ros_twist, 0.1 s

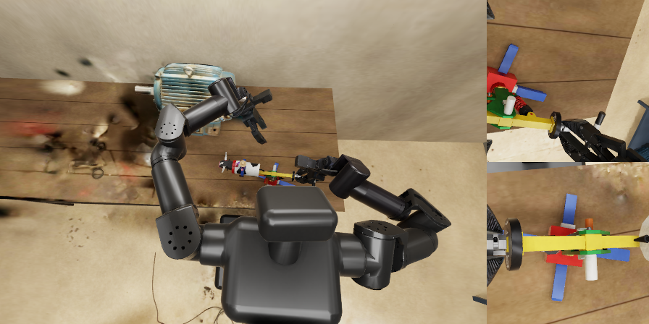R 294 -161 184, 2 30 -95, 99 -13 -2, 22. L 450 14 266, -38 -59 -72, -89 1 46, 103. Camera 50 92 1179, 29 2 -96, 8 -100 0

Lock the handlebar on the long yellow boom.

right_twist: {linear: {x: 0.000, y: 0.000, z: 0.000}, angular: {x: 0.00, y: 0.00, z: 0.00}}
right_gripper: {position: 0.037}
left_twist: {linear: {x: 0.000, y: 0.000, z: 0.000}, angular: {x: 0.00, y: 0.00, z: 0.00}}
left_gripper: {position: 0.103}
